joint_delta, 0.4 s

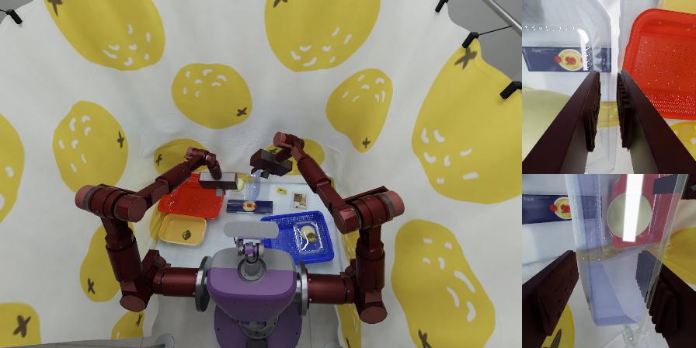R joints 75 103 106 72 -146 -58 8, 479 10 394, 13 53 -84, -1 85 53, 41. L joints 103 -94 -103 -91 6 -55 -17, 424 178 299, 8 1 -100, -1 100 0, 11. Camera -116 -42 1310, 54 3 -84, 4 -100 -1

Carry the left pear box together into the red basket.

R481511506492515518502495 L508514515488511518517494
